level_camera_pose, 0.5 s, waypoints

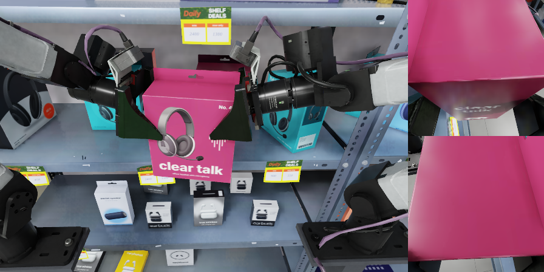R 33 245 422, -94 29 16, 18 3 98, 76. L -81 253 438, 97 17 -18, -18 0 -98, 86. Camera 424, 1 55 84, 100 -1 0
R508561356406529516518503598076 L480563360597517482482500402086

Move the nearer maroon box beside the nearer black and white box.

R508561356406529516517502598035 L485564359598517489489502401087
